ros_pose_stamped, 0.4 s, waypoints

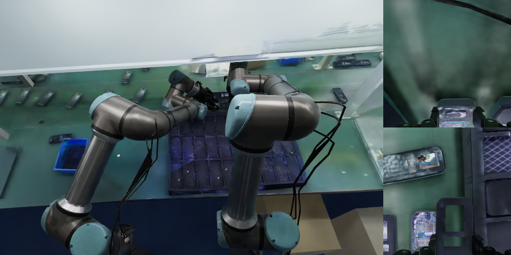R 650 -257 63, 0 0 -100, -100 4 0, 46. L 699 -192 10, -2 -71 -71, 100 -3 0, 45. Camera -120 -21 1028, 55 -2 -83, -6 -100 -2
right_pose: {position: {x: 0.6499, y: -0.2571, z: 0.0632}, orientation: {x: -0.693, y: 0.721, z: -0.001, w: 0.000}}
right_gripper: {position: 0.0463}
left_pose: {position: {x: 0.6990, y: -0.1915, z: 0.0096}, orientation: {x: 0.663, y: 0.643, z: -0.276, w: 0.266}}
left_gripper: {position: 0.0451}

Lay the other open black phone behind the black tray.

right_pose: {position: {x: 0.6839, y: -0.2562, z: 0.0522}, orientation: {x: -0.693, y: 0.721, z: 0.002, w: 0.001}}
right_gripper: {position: 0.0063}
left_pose: {position: {x: 0.6982, y: -0.1908, z: 0.0096}, orientation: {x: 0.666, y: 0.640, z: -0.277, w: 0.265}}
left_gripper: {position: 0.0562}
